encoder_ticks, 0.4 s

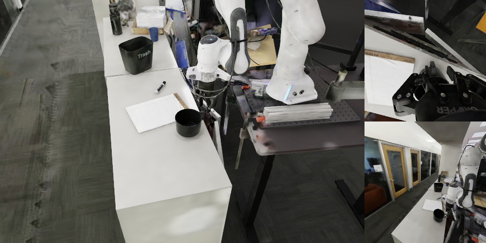R joints -6 27 -3 -158 -22 186 -19, 350 -19 105, 0 1 -100, -50 86 1, 54. Camera 560 1007 957, -7 -74 -67, -99 10 0
1980,2351,2015,251,1801,4159,1835,54

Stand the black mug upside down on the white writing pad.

2019,2459,1983,308,1814,4211,1846,54
